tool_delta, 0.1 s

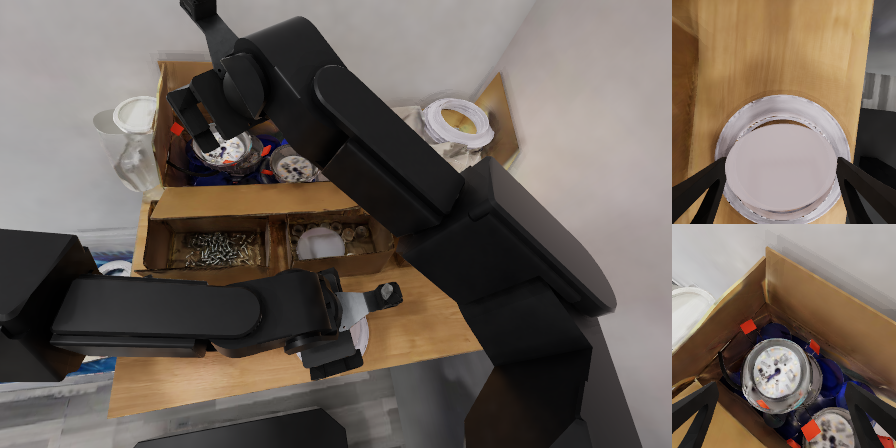R -106 290 328, -48 74 47, 69 -1 73, 97. L 65 468 93, 36 93 10, 27 0 -96, 83. Camera 503, 12 86 50, 99 -14 0

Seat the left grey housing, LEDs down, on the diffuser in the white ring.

R500500500500500500501 L500500500500500500496
